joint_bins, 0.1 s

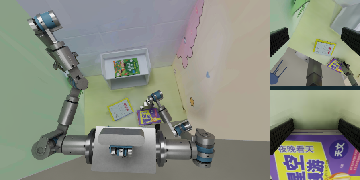R joints 119 -89 -121 -80 15 105 22, 316 -144 6, 0 0 -100, 18 -98 0, 80. L joints -16 106 45 50 -111 137 -10, 462 389 557, 0 2 -100, 66 -75 -2, 91. Camera 55 -48 1349, 32 2 -95, 4 -100 -1

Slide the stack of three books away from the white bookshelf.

128 128 128 127 128 129 128 218 128 128 128 128 128 128 128 248
